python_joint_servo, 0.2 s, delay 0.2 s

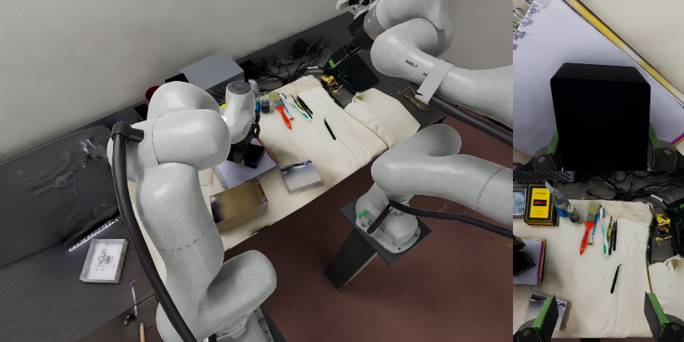R joints -2 -63 -7 -160 -4 126 -7, 354 -352 400, 49 0 -87, 3 -100 2, 88. L joints -3 31 -33 -122 29 145 -94, 446 -49 31, 0 0 -100, 61 -79 0, 76. Camera -152 310 1056, 43 -30 -85, -57 -82 0
right.servo_j([-0.037, -1.098, -0.122, -2.787, -0.076, 2.194, -0.116])
right.gripper.move(0.088)
left.servo_j([-0.061, 0.547, -0.583, -2.129, 0.506, 2.539, -1.646])
left.gripper.move(0.076)

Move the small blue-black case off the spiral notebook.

left.servo_j([-0.054, 0.542, -0.588, -2.131, 0.499, 2.535, -1.641])
left.gripper.move(0.059)
